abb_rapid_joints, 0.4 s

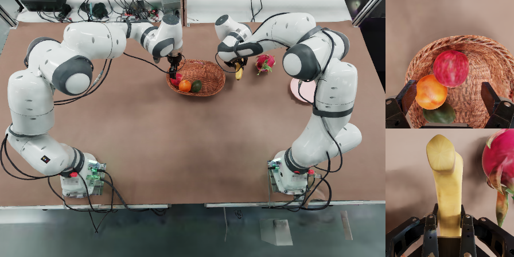R joints 19 35 9 -98 -29 114 56, 561 -323 75, -9 -43 -90, -18 -88 44, 33. L joints -39 34 -7 -94 6 128 -128, 498 49 128, 1 1 -100, 99 -17 1, 85. Camera -233 -20 1101, 37 -2 -93, -2 -100 1
T_ROB_R: MoveAbsJ [18.7,35.4,9.3,-98.3,-28.5,114.4,56.3], vmax, fine, tool0;
T_ROB_R: g_MoveTo 32.9;
T_ROB_L: MoveAbsJ [-39.1,34.1,-7.1,-93.5,6.1,128.5,-128.1], vmax, fine, tool0;
T_ROB_L: g_MoveTo 85.3;

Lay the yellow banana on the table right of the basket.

T_ROB_R: MoveAbsJ [19.0,37.0,8.9,-98.0,-29.0,115.8,57.0], vmax, fine, tool0;
T_ROB_R: g_MoveTo 0.1;
T_ROB_L: MoveAbsJ [-37.7,39.0,-8.5,-92.9,7.5,132.9,-113.4], vmax, fine, tool0;
T_ROB_L: g_MoveTo 84.6;
